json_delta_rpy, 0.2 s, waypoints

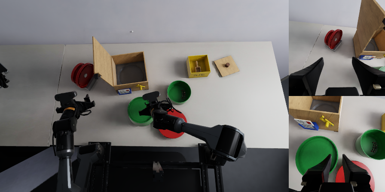R 234 2 138, 50 13 -86, 26 -97 1, 27. L 234 351 256, 74 16 -66, 19 -98 -2, 75. Camera -1 1 1031, 30 5 -95, 1 -100 -5

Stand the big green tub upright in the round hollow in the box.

{"right": {"position": {"x": -0.4, "y": -2.3, "z": -5.8}, "rotation": {"roll": -0.1, "pitch": 0.5, "yaw": -0.1}}, "left": {"position": {"x": 0.0, "y": 0.1, "z": 0.0}, "grip": 0.76}}
